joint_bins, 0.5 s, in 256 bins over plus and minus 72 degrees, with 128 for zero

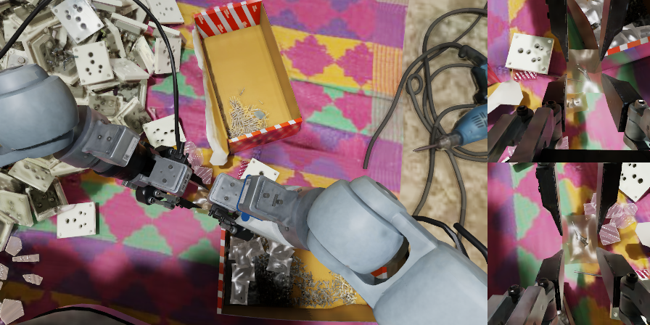R joints -37 48 -41 102 10 -30 -35, 280 24 146, 0 58 -82, 100 1 0, 30. L joints 58 -45 12 -103 6 20 53, 280 54 148, 0 -60 -80, -100 0 0, 31. Camera 214 -49 779, 23 8 -97, 34 -94 0

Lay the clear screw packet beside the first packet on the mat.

127 121 129 130 129 132 127 112 128 128 128 128 128 128 128 51
